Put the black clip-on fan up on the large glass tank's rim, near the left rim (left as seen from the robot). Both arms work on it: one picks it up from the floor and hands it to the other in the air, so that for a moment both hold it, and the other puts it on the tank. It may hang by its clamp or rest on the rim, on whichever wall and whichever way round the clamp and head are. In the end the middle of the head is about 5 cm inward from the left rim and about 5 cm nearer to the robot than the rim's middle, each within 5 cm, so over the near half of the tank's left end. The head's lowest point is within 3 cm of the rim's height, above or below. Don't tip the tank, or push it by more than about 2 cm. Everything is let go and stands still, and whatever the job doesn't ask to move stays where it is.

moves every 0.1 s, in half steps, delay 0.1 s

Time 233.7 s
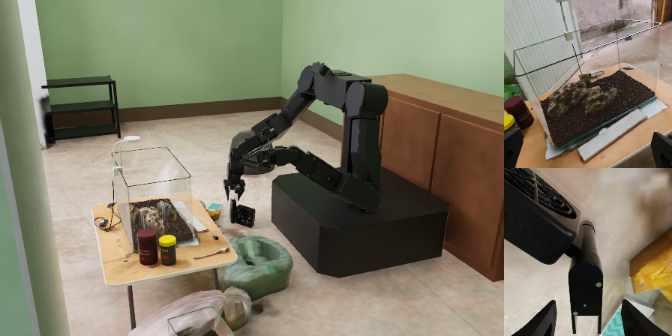C520 R476746794492600502402492480048e525652831 L491641646401514502505521598099e605676642

R501516496
R502516494
R501518492
R503518492
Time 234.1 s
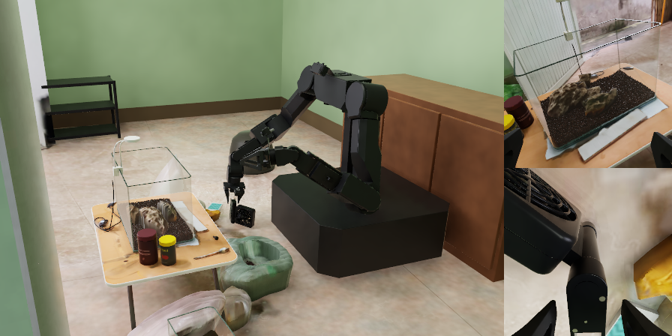C520 R475749794492600502402492480048e524653830 L491641646401514502505521598099e605676642

R502516494
R501514496
R502510494
R503504492
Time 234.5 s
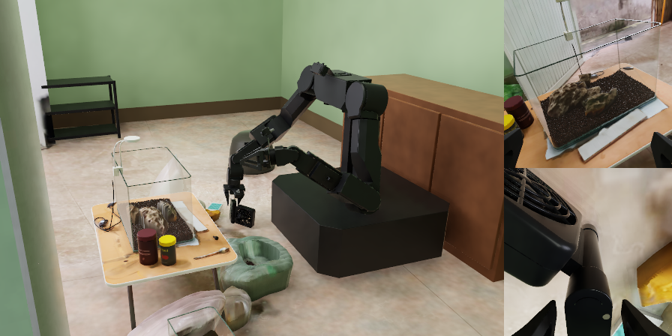C520 R475751794492600502402492480048e524654829 L491641646401514502505521598099e605676642

R501502492
R501502490
R501502492
R503502491498500499460
R503502492498500499460
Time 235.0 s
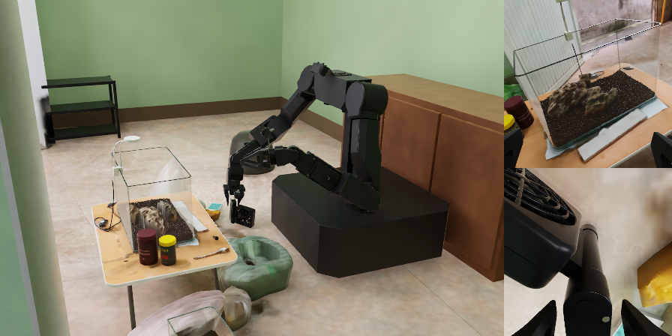C520 R475751794492600502402492480033e524654828 L491641646401514502505521598099e605676642

R503502492498500499468
R503502492500500500480
R503502492500500500480
R503502491498500499480
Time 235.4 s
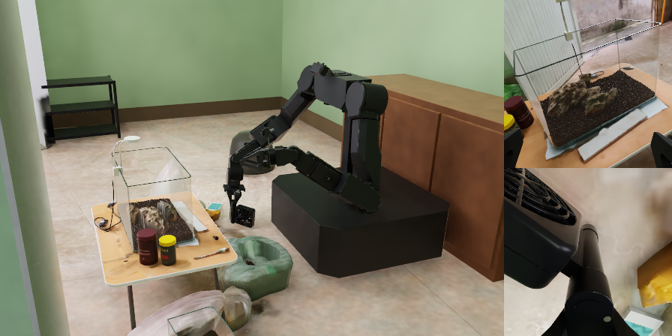C520 R475751794492600502402492480021e524654829 L491641646401514502505521598099e605675642

R503502491
R503502491
R503502492
R503502492
R503502492
R503502492
R503502492
R503502492
R503502492
R499474491 L501502504497508501500
R493446489 L501506509494516504500
R484422490 L499512502493514502493
R480412503 L498520499494510498493
R485414514 L499516504496510501500
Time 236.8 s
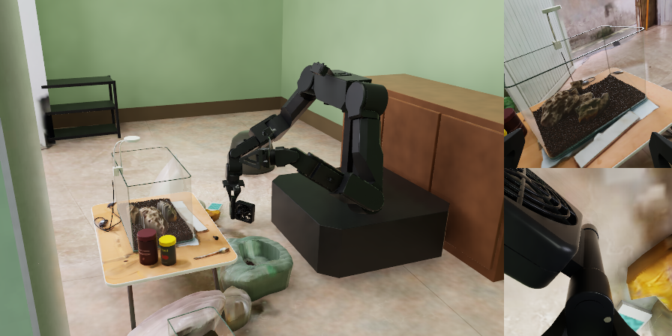C520 R474740791493600503402494480021e524652831 L492641649401511512515526595092e607674638

R489444507 L499512502498506499500
R491444497 L498514499498506499500
R495432496496498501490 L499514504496510501500
R486416497494496504490 L499518502494510498500
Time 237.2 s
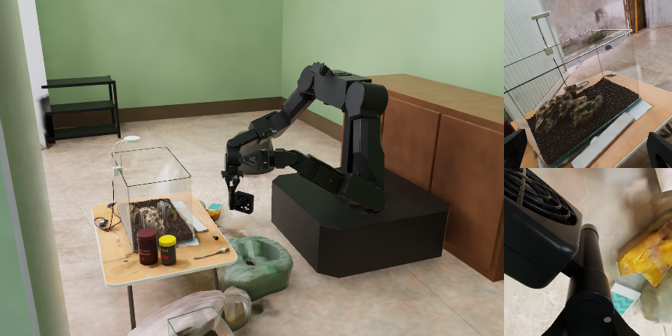C520 R474729790494600501402495480021e525649835 L492642650402509519521529593092e608672636

R484418492492496504490 L499514502496510501492
R488422474486494503490 L499512504495512502492
R487434470485492505490 L499514502496510501500
R484438460483490507490 L498514499496510499500
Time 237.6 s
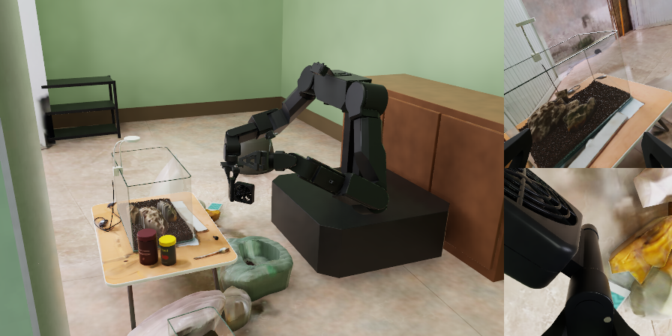C520 R474717786495600494403494476021e525646837 L493643651404508527528533590084e609670632

R490440452479488505490e484472509 L499512504496512501500
R491444448479488505490e482472508 L497512501496510501500
R496448452480486503490 L498514499494510500493
R501452445477484500490 L497514501493510502493
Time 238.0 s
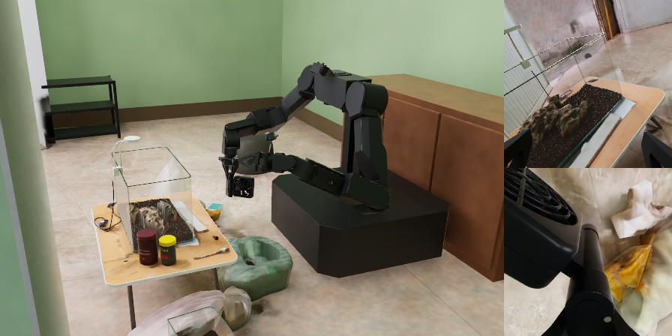C520 R473708776495598479405489471021e523644838 L493644654407507536536536586081e609668629

R501454445478486501490 L496512499496508501500
R499450438475486504490 L497516501494510500500
R502450430473484503490e479484494 L499514502493512502500
R497450437477488505490e476480496 L497514497494508500500
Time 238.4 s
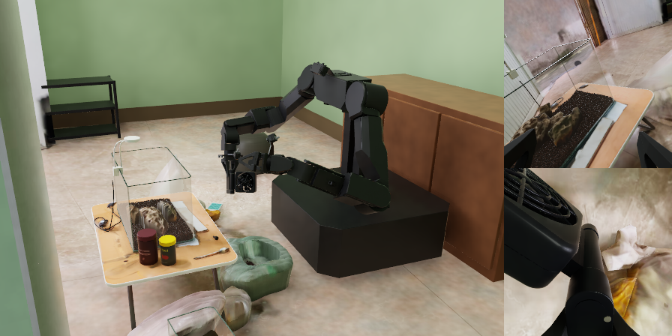C520 R474701763499592461408484464021e520643836 L493645655410505544542541581077e608666627

R498452446482486504490 L496516499494508500492
R504454448478486501490 L497516503493510502492
R502456446478486503490 L498514499494510500495
R501454437477486505490e476488485 L498514499494510500500
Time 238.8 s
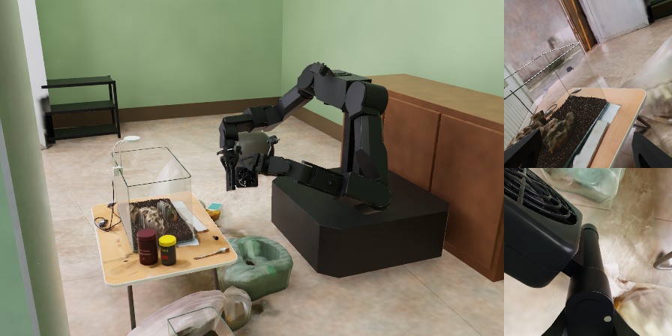C520 R475693753503586449411479459021e516642834 L494646657414505551548544576070e607664624

R500448434475486504490e473482486 L496514499493510502500
R502452446480484503490 L496514501496508501500
R501458449480486501490 L498514499494508500492
R505458438477484500490 L499514502493510502492
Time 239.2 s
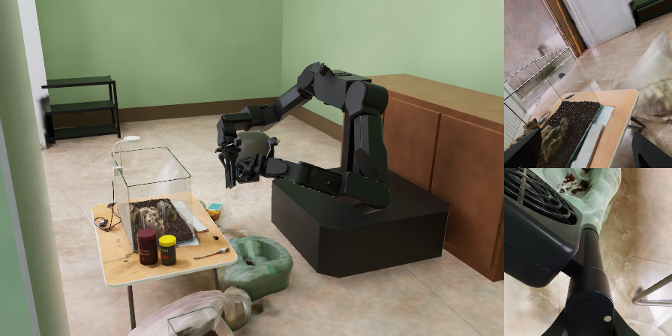C520 R475685741509576436415472455021e512641830 L494647658419505558553548570065e605661622

R501456439476488502490e476492479 L498514499493510502500
R499456444478490503490e474486482 L496514501494510500500
R503460450480486501490 L497514501494510500500
R501462449480488501490 L498512499493510502500
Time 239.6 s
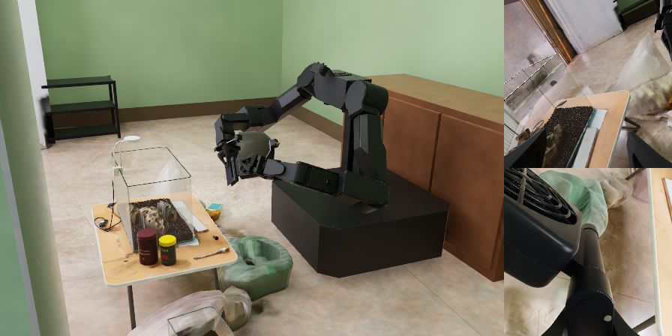C520 R476677729515564425420464453021e508641824 L494648660424506565557552563061e604659620

R503460439478486501490 L498514499494510500492
R503458439477486500490 L497516501494510500492
R500460447478488501490e474490472 L497514501493508502500
R500462447480488501490e475488470 L497514501494510500500
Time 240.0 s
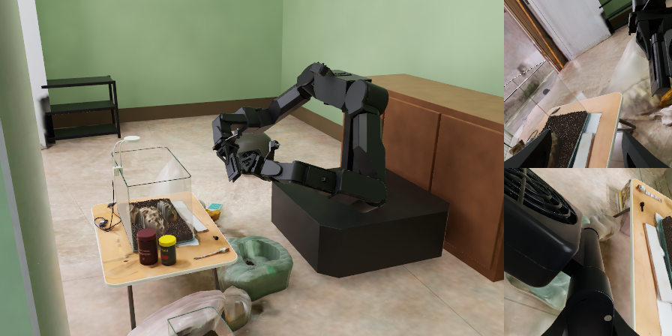C520 R477668716523550416424456452021e504642818 L494650661430506571561556556054e601657618

R500464447480488501490 L499514502494512500500
R501462445479490499490 L496510499493508502500
R503462444479488499490 L497514501493508502492
R499462444478488501490 L499516504494510500492
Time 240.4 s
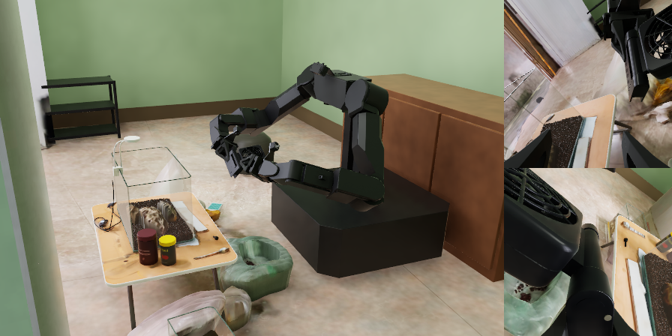C520 R478661705531537412428449453021e500641810 L495651662436508576564560548050e599655616

R499464449481488500490 L497512501496510501500
R500478470489494500490 L497510497496504501500
R497484478491496501490 L498510495
R497482480489494500490 L499508496
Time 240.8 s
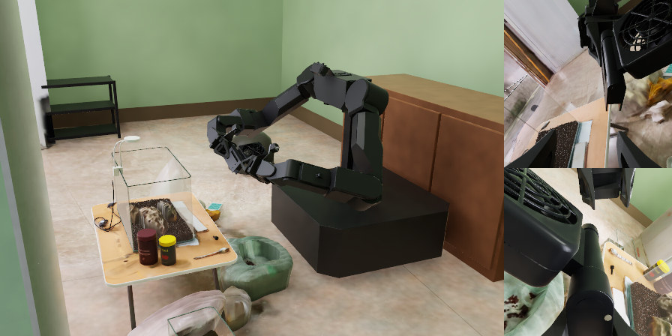C520 R479656697537527411431444454021e496641803 L495651663439508579566562544046e597654615

R497482473491494501490 L499508496
R498480476491496501490 L499508496
R497486484494498500490 L499508497
R498490489496498501490 L498504499
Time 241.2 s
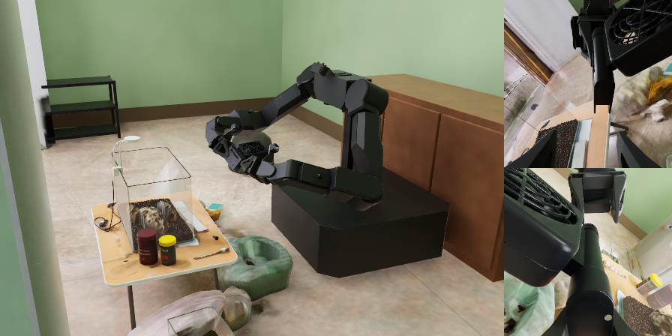C520 R479653692540521411432441456021e495641800 L495652663439509579566561544046e597654615

R498488489496498501490 L500504500
R498486489496496501490
R498486489495496502490
R497490490
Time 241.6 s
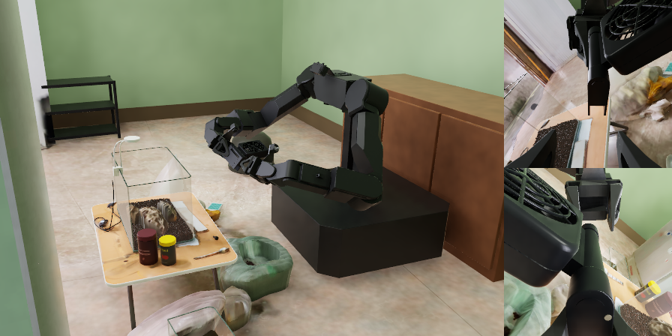C520 R479652690542519411433440456021e494640798 L495652663439509579566561544046e597654615

R499494496
R498496499
R497496501
R497496501
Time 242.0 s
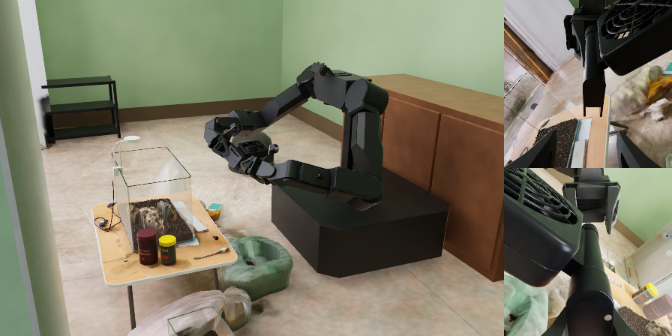C520 R479651689542519411434439456021e494640797 L495652662439509579566561544046e597654615

R497496501
R497496501
R497496501
R497494501
R497496501
R497496501
hold
R497496501
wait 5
L486502527
L475502546
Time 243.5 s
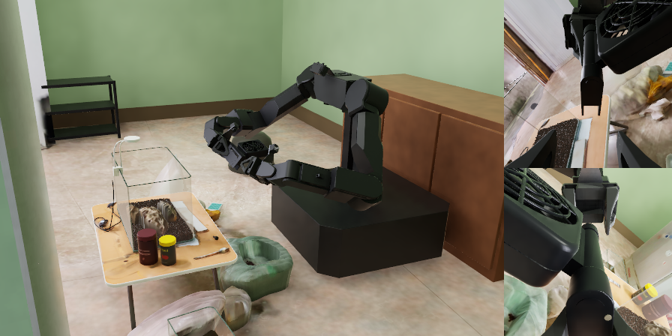C520 R479651689542518411434439456021e494640797 L494653662438512578566561543046e596654616

L475496559505504504500
L474488554506504506500
L474490537
L477490530
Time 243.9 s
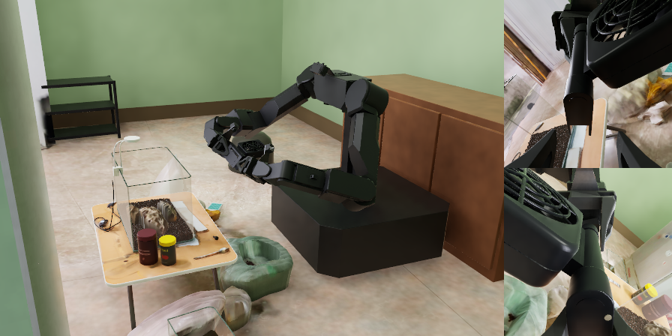C520 R479651689542518411434439456021e494640797 L490655671439510579567561543046e592657619

L480490525
L484492522
L484492520
L484490520
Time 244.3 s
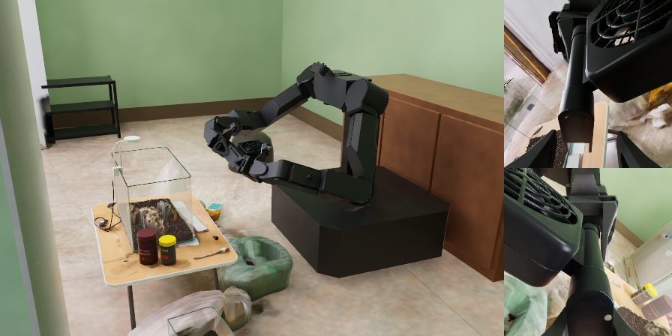C520 R479651689542518411434439456021e494640797 L488655674439510579567561544046e589659621

L484488520
L485490518
L485490518
L489490513
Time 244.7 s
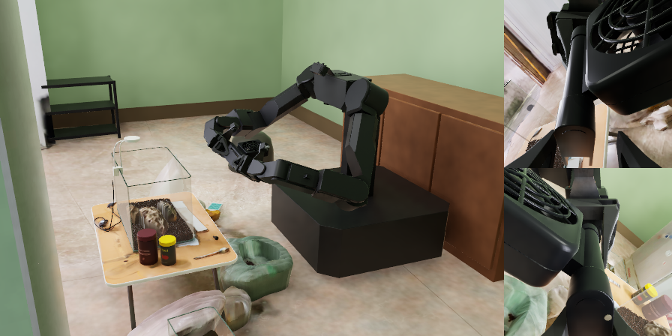C520 R479651689542518411434439456021e494640797 L486655676439510579567561543046e588659622

L492488512
L493490508
L493488508
L493490508
L495488509501502503460
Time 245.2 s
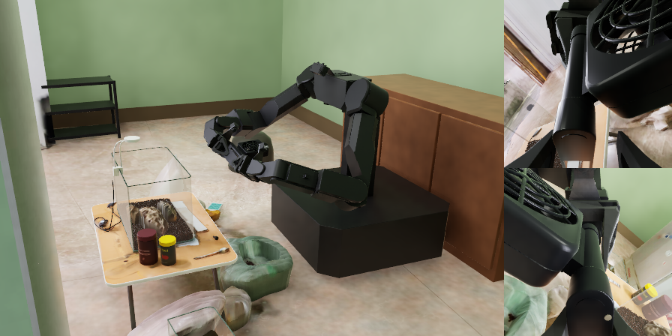C520 R479651689542518411434439456021e494640797 L486656676439510579566561544046e587659622

L493488508501502503460
L495488509501502503469
L498492512501502503479
L498492512501502503480
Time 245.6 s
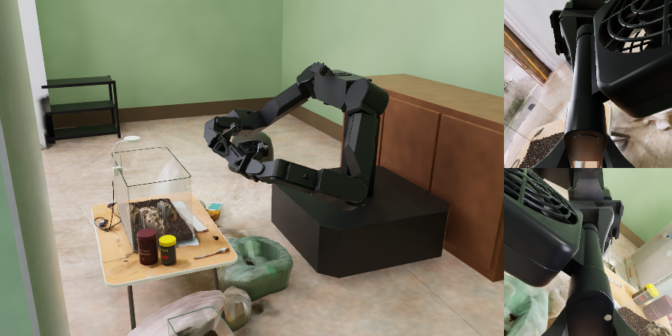C520 R479651689542519411434439456021e494640797 L485655676439510578566561544021e587659622

L498492512501502503480
L498492512
L498492512
L498492512
L498492512
L498492512
L499492510
L499494508
L499494508
L500494506
L500494506
L500494506
L500494506
L500494506
L500494506
R503500499498500499522 L502494507
R503502499498500499522 L502496507
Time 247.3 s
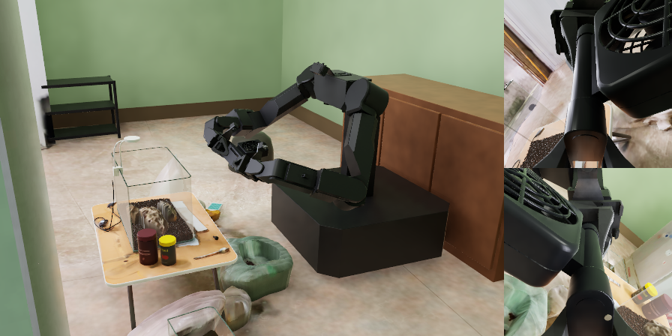C520 R478651689542518411434439456022e494640797 L484655676439510578566561544021e586659623

R503502499498500499519 L502496507
R504506501 L500494494
R504506501 L500494487
R504508501 L500494487
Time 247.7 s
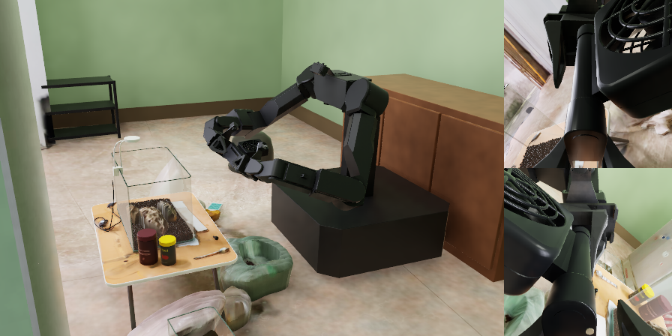C520 R478650689542517411434438457041e494640798 L485655679440509579567561543021e586660623

R504508501 L500494487
R494504523 L514490460498482499490
R483498543 L529486436499468497490
R478502543 L535486443502476501490
R471498551506508502500 L522498440497474497490
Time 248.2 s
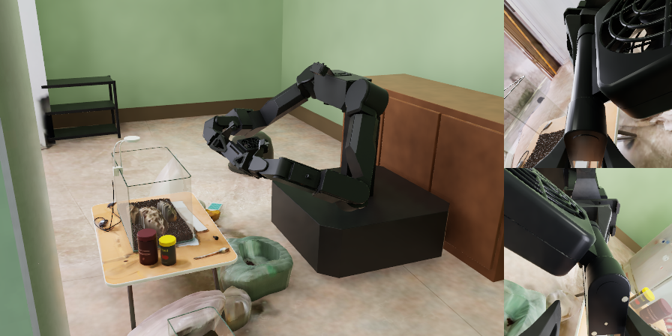C520 R477650694542516411433439457041e494639801 L488654674431510572562560551021e591662624

R470486553504510501500 L500482430497462497490
R468472561500520500500 L498466427498460499490
R470470561500528500500 L501472432499462497490
R482474562500528500500 L501478437499462497490
